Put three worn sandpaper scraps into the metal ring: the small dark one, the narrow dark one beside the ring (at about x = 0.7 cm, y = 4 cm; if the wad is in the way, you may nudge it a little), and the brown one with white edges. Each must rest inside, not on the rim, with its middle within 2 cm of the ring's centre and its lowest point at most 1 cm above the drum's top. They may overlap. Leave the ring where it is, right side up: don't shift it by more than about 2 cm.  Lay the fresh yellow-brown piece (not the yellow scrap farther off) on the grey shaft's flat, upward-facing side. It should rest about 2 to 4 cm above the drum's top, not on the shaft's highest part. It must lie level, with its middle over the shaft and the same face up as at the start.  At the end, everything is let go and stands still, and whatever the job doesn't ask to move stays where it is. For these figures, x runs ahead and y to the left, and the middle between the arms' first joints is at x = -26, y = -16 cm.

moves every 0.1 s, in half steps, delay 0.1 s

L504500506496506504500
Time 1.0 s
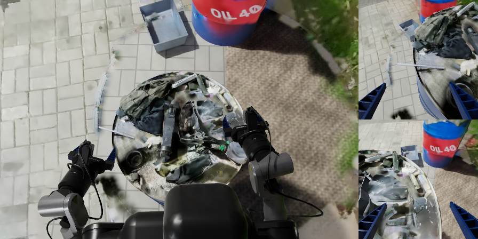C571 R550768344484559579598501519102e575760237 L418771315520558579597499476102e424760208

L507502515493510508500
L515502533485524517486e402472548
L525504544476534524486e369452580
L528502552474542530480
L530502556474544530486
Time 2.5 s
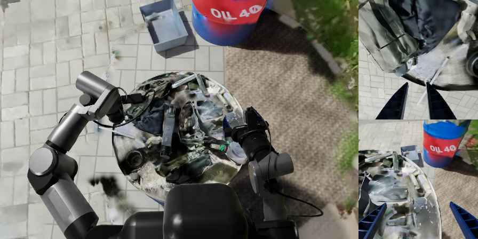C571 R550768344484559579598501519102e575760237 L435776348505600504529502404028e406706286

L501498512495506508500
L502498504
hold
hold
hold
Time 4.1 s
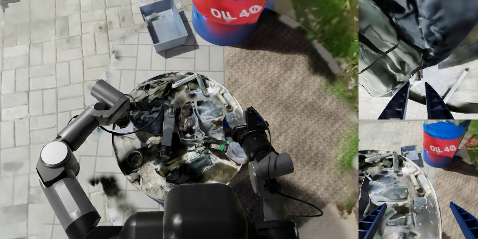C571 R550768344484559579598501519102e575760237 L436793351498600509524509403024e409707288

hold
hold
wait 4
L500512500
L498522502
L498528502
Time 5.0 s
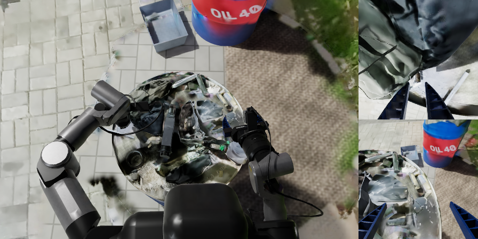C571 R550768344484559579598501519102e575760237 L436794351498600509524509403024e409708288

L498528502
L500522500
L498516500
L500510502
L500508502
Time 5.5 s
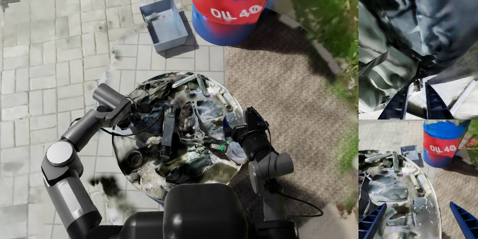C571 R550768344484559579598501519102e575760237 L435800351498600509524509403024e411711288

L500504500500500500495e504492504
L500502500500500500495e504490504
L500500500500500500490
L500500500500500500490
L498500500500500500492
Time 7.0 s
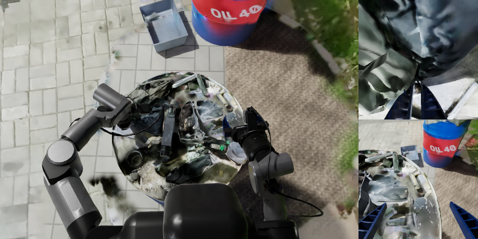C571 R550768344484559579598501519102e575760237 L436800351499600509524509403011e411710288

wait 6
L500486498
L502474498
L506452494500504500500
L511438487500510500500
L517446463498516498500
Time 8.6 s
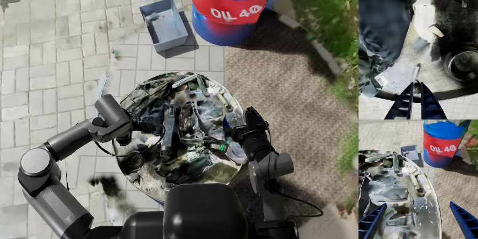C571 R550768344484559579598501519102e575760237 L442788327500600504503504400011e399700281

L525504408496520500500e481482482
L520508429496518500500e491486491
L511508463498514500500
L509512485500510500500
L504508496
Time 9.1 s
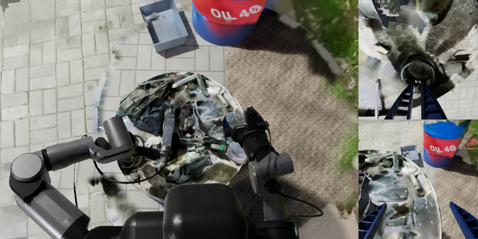C571 R550768344484559579598501519102e575760237 L446790309500600500488500401011e394698277

L504504496
L504500502
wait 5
L502510506
L501520510
L500534506
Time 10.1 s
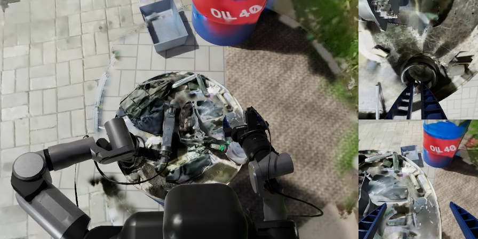C571 R550768344484559579598501519102e575760237 L447792309500600500486500401011e395699277

L498544502
L498536498
L498522496
L498508498500500500514
L498504498500498500507
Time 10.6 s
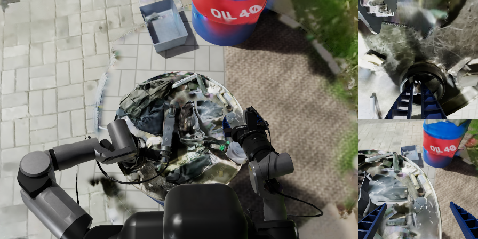C571 R550768344484559579598501519102e575760237 L447800310500600500486500401013e396703279

hold
hold
hold
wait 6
L500486500
L500472500
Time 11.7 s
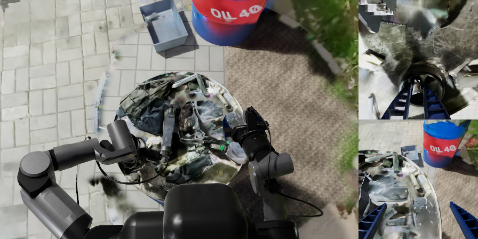C571 R550768344484559579598501519102e575760237 L447800309500600500487500401018e396703278

L502460498500532500504
L502458494500562500500
L501468482502578500508
L502476474502588500506
L503488462500590500509
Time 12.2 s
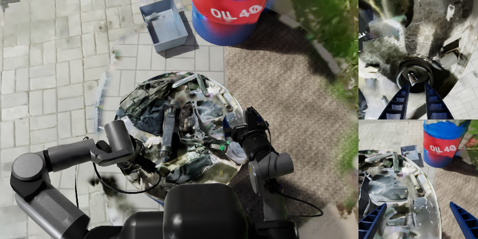C571 R550768344484559579598501519102e575760237 L447792306500600500442500418025e394698276

L503494456500590498507
L501496460500576500508
L501498468502562500505
L501498486502534500500
L500498498500508500500
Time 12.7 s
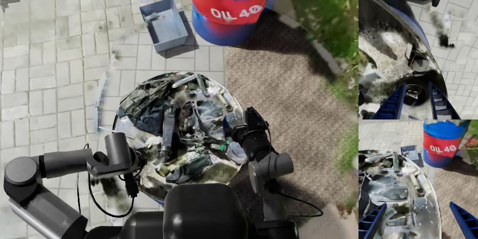C571 R550768344484559579598501519102e575760237 L448791296500600500404500473037e391696274

L502498504
L502498502
L502498502
L502498502
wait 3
L500514500
L500530500
L496540496498502500500
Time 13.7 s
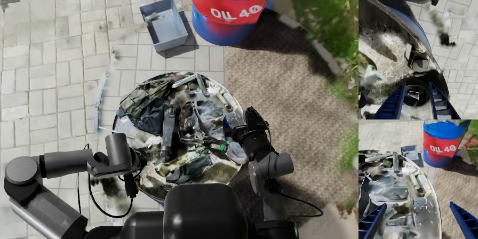C571 R550768344484559579598501519102e575760237 L448793297500600501403500476037e392696274

L496542494
L498532496
L498520496
L498512498
L498510498
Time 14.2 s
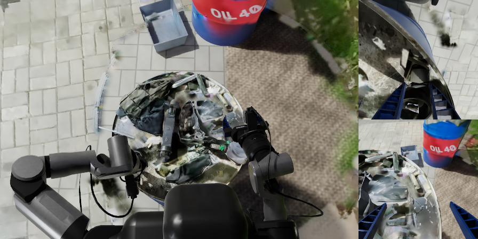C571 R550768344484559579598501519102e575760237 L448800296500600500403500477037e393700275

L500506498500500500495
L498504498500500500495
L498504496500500500490
L498504496500500500490
L498502496500498500490
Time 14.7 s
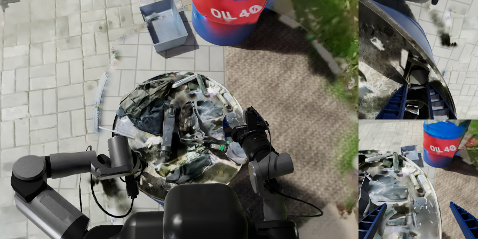C571 R550768344484559579598501519102e575760237 L448800296500600500403500477028e393701275

L498502498500498500490
L498502498498500500495
L498502498498500500495
L498502498500500500495
L498502498500500502505
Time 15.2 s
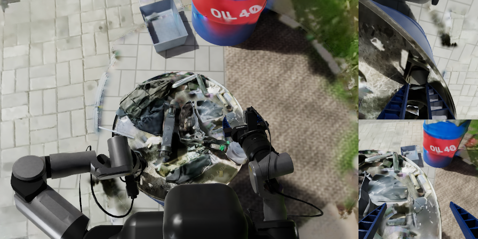C571 R550768344484559579598501519102e575760237 L448801296501600500403501477026e393701275

hold
hold
hold
hold
L498490498
L498478498
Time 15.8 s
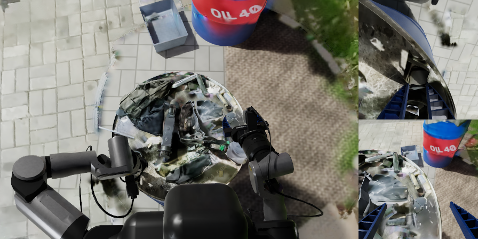C571 R550768344484559579598501519102e575760237 L447800296500600500403500477026e393701275

L501462512
L502450528502504498500
L502462552504508498500
L500478570504506500500
L504490556
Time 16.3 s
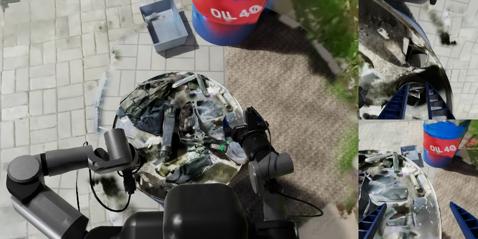C571 R550768344484559579598501519102e575760237 L447793301500600499402500480026e393697275

L505494541502502500500
L502496520
L503494510
L502494504
L502496504
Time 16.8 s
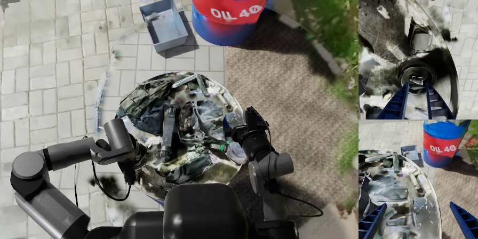C571 R550768344484559579598501519102e575760237 L447793307500600499402500482026e395697277

L502496504
L502496506
L502496504
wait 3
L500508498
L500516494
L501530490
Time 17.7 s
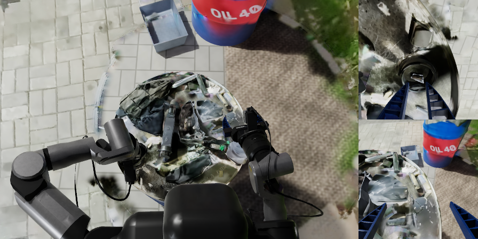C571 R550768344484559579598501519102e575760237 L448793308500600501402500482026e395697278

L499540488
L499534492
L499522492
L498512496500500500514
L498508494498500500506
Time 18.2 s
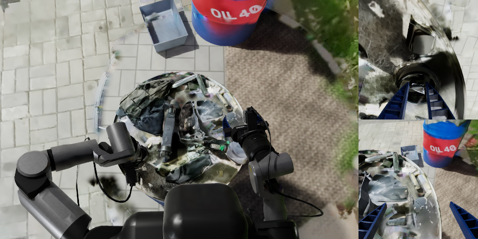C571 R550768344484559579598501519102e575760237 L448798308500600501402500482029e396700278

L500504494
L500504494
L500504496
L500504496
L498504496
L498502496
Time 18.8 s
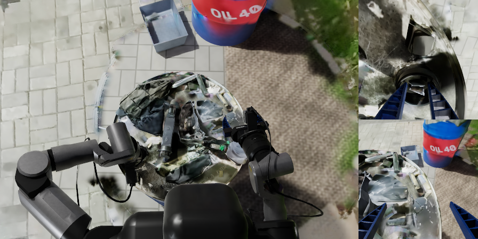C571 R550768344484559579598501519102e575760237 L448799307500600500402500482033e396701278

hold
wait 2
L500488500
L500478500
L508458499502494500500
L514444495504488500500
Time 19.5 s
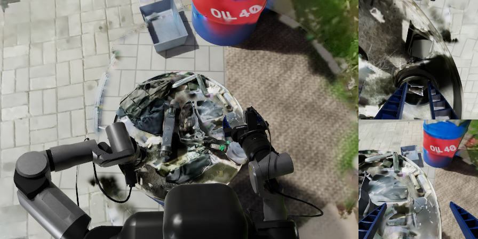C571 R550768344484559579598501519102e575760237 L448797306500600499402500481033e396700278

L532450480504482500500
L545462467502478500500
L567478445500478500500
L582488432502476500500
L584496426502480498495
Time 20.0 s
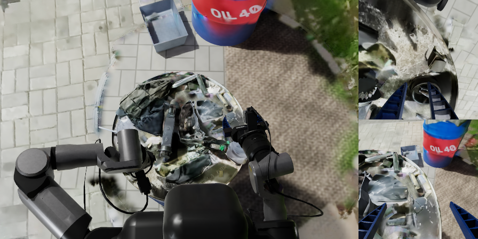C571 R550768344484559579598501519102e575760237 L458788296499600499409499459033e399697281

L580498430502482498495
L564502447502482500495e565502543
L549504462502484500500e561490537
L525510482502488500500
L515514491502494500500
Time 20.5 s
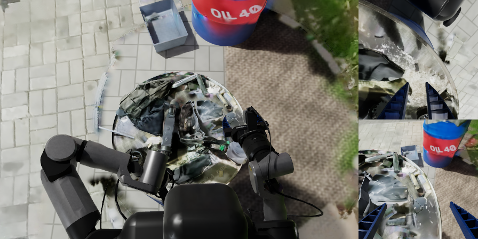C571 R550768344484559579598501519102e575760237 L474789281500600500418500443026e413700291

L506508498e513492507
Le508488505
L500498504
hold
hold
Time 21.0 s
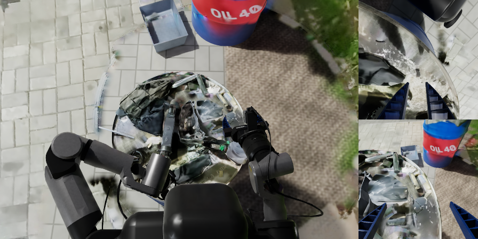C571 R550768344484559579598501519102e575760237 L475791280500600500419500441026e416700292

L502516502
L502532498
L500542494498500500495
L500542494498500500495e512514505
L500530496e512504505
L498518500
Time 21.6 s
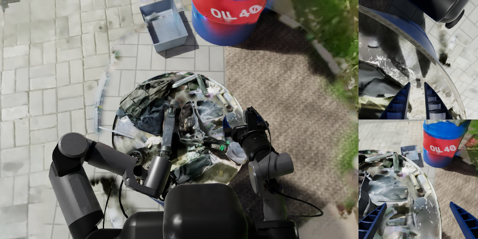C571 R550768344484559579598501519102e575760237 L476799279500600500419500441022e417704293

L500510504
L500508500
L500504498500500500495
L500502498500500500495
L500502498500500500491
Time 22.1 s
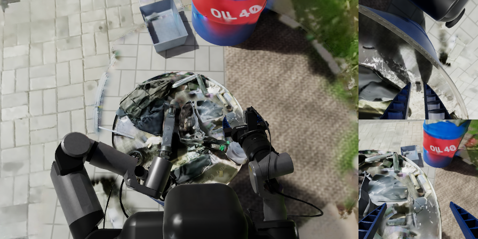C571 R550768344484559579598501519102e575760237 L476801280500600500419500441018e418704293

L500502498500500500492
L500502498498500500493
L500500498498500500495
L500500500500498500495
L500500500500500500495
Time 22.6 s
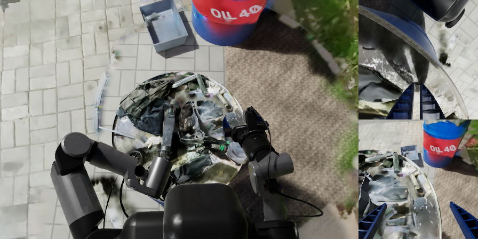C571 R550768344484559579598501519102e575760237 L476801280500600500419500441008e418704293

L500500500500500500495
L500500500500500500505
hold
hold
hold
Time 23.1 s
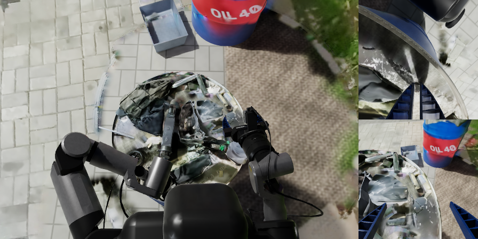C571 R550768344484559579598501519102e575760237 L476801280500600500419500441008e418704293

L500488500
L500478500
L493456513502494500500
L484440523502488500500
L469444542502484500500
L458456553502480498500
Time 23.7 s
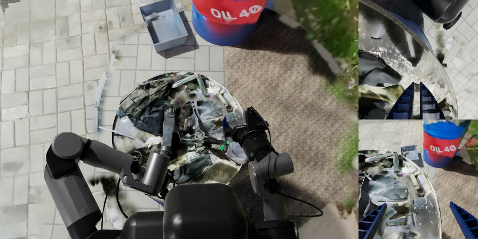C571 R550768344484559579598501519102e575760237 L473792281499600499423499436008e414698291

L438474571504476498500
L425488584504476500500e439468455
L419496584502476500500
L421500580502478500500
L437506563500480500500
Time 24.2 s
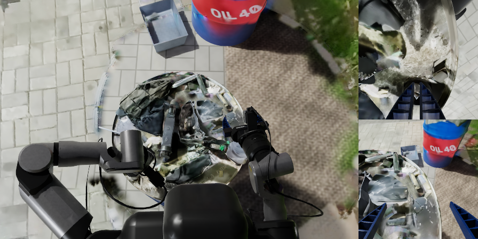C571 R550768344484559579598501519102e575760237 L456788300500600500436500423008e400691282

L452512544500482500500
L474516524500486500500
L485518513500490502500
L496512506
L500504502
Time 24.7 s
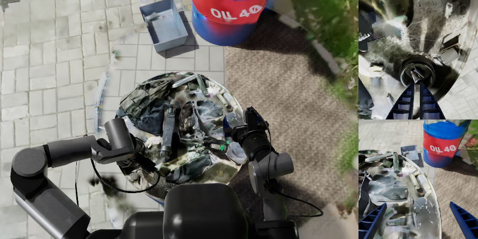C571 R550768344484559579598501519102e575760237 L447791308500600500446500416008e397691279

hold
hold
L500508504
L501518508
L501532508
L500540506
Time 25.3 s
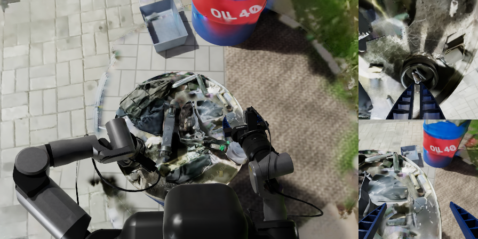C571 R550768344484559579598501519102e575760237 L447794309500600500446500416008e398693280

L498530500
L500518498
L502508500500500500514
L500502500500500500507
hold
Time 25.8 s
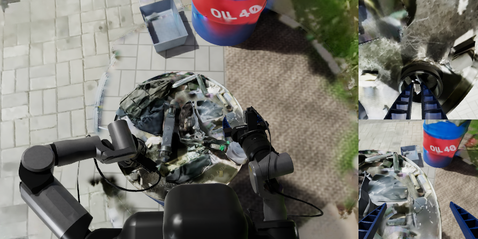C571 R550768344484559579598501519102e575760237 L447799309500600500446500416015e399696281

hold
hold
hold
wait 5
R495502488501482492500 L500486502
R492504475501464482500 L498472500
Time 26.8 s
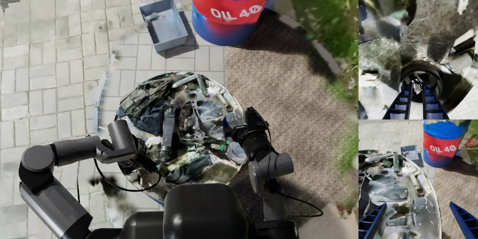C571 R549768343482559579597501522102e577759236 L447799309500600500446500416015e398695280

R499506464502450472489e608450484 L484440503500502498508
R493508457503440466489e625430490 L468416503500502498508
R498512454503436460486 L433416511502498500517
R494512453501434462492 L409428509502498500513
R496510454501434464489 L385448505502498500519
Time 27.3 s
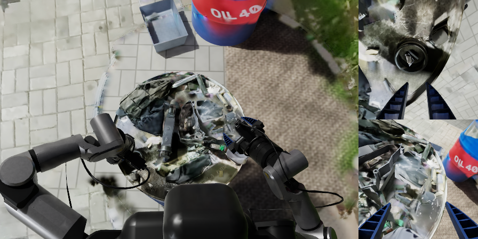C571 R544769333460565564569476568087e600746235 L437783309500600499445499416031e391687272

R495506458503436464492e568420527 L377460506502498500513e454486420
R495506459503436464488e559418537 L381468505500496500517e465492431
R491510455503434464492 L394474502500496500511
R491508455503434464489 L426482500500496500509
R489508455503432464492 L454488498
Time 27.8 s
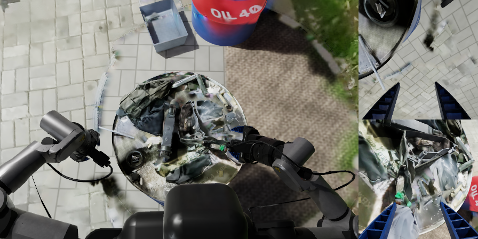C571 R542772320451579537507461592069e614728243 L408774311500600500445500416057e382682255

R489506457503432466488e517430566 L482494499
R487506457503434466492e508430571 L494498500
R491506457503434464489
R487506455503432464492
R484504455503432466488e470472578
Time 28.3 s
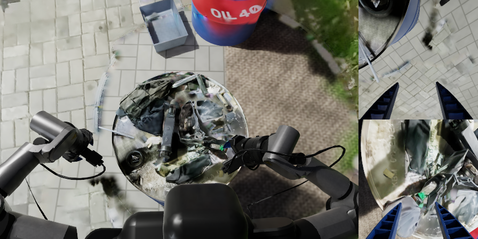C571 R539774307465593511441469574052e615715260 L404773311500600500446500416060e382681253

R480506454503432466492e464468581
R487510459505430464489
R487512461505430466492
R490520469502442470491
R494526475502452474495e447458562
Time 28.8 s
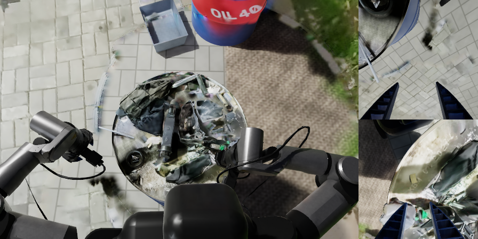C571 R536778296492600499403492525034e605707279 L404773311500600500446500416060e382681253

R495548484501474486500
R497566490500492496500
R501558488
R503542490e496492506
R500520498e495480508
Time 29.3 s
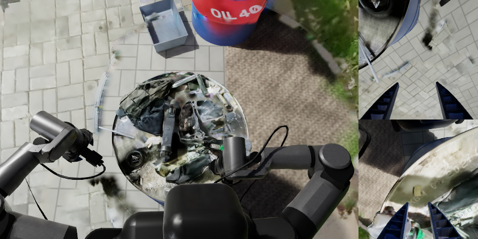C571 R535790293500600499400500509031e599707286 L404773311500600500446500416060e382681253

R506504504
hold
hold
hold
R502518500
R504534498
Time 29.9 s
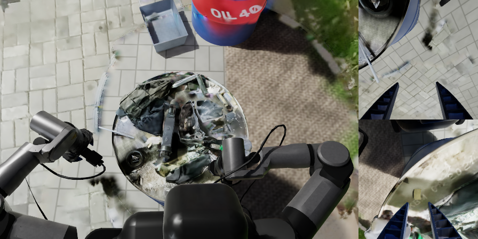C571 R535792293500600500400500508031e598705287 L404773311500600500446500416060e382681253

R503542490
R501542492e491498507
R500532494e489488511
R504518500
R500510500
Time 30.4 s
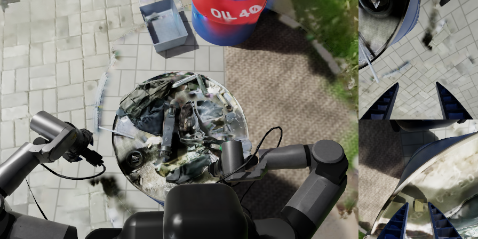C571 R536800293500600499400500509031e597706287 L404773311500600500446500416060e382681253

R498506498
R498504498500502500495e496488506
R498504496500502500495e496488506
R500500500500498500490
R498500498500498500490
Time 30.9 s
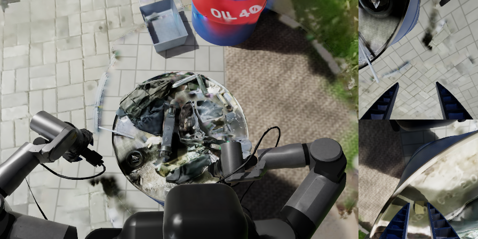C571 R536801293500600500400501510025e596705288 L404773311500600500446500416060e382681253

R498500498500500500490
R500500498500500500491
R500500498500500500492
R500500500500500500493
R500500500500500500495
